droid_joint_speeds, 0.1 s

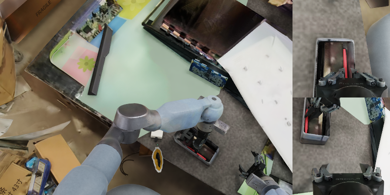R joints 20 37 -101 97 33 -12 7, 489 -176 421, 50 37 -78, 86 -10 50, 76. L joints 7 -82 47 -44 5 27 77, 423 7 327, -37 -17 -91, -93 10 36, 15. Camera 100 73 1669, 29 19 -94, 56 -83 0

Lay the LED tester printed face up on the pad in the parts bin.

[0.00, 0.00, 0.00, 0.00, 0.00, 0.00, 0.00, 0.27, 0.00, 0.01, 0.00, -0.03, 0.00, 0.02, 0.00, 0.86]
